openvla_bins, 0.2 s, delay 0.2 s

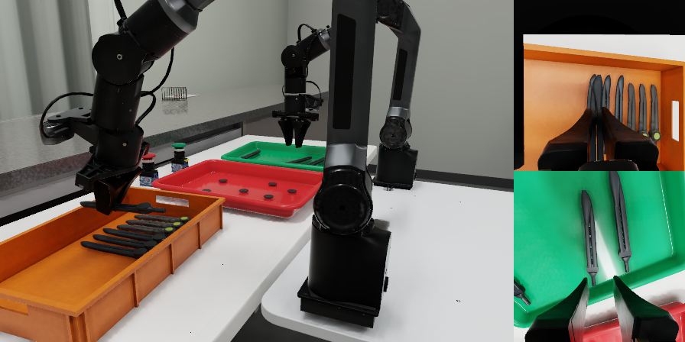R 102 -80 1115, -1 98 22, 71 16 -69, 27. L -221 46 608, -31 84 45, 29 -36 89, 12. Camera 293, 0 -96 -27

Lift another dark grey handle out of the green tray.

129 130 130 130 130 126 71 127 132 127 125 130 131 0
